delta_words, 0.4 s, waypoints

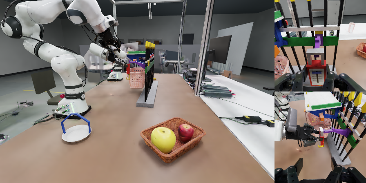R -156 14 923, 26 71 66, 93 0 -36, 70. L -83 134 1089, 88 44 -17, -20 1 -98, 45. Camera 454, 0 32 95, 100 0 0

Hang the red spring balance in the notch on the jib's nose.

R right 0 tipaway 0 close 1 L right 14 up 1 near 2 tipaway 0 close 40
